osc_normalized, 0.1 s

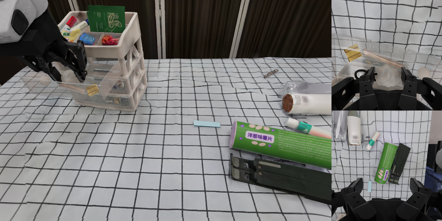R 332 -252 315, -1 0 -100, -100 1 1, 85. L 447 263 163, 30 0 -95, -2 100 -1, 46. Camera 78 27 378, 74 2 -67, 0 -100 -3

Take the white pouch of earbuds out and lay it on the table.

[0.000, 0.000, 0.000, 0.000, 0.000, 0.000, -1.00, 0.000, 0.000, 0.000, 0.000, -0.001, -0.004, 0.42]
